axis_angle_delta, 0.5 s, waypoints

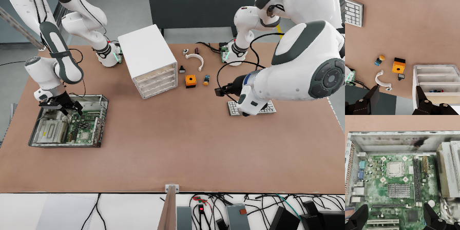R 540 -611 146, 41 0 -91, 1 -100 1, 89. L 521 239 422, -46 -20 -87, 40 -92 0, 61. Camera 827 29 933, -34 -2 -94, 0 100 -2

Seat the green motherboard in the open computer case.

done
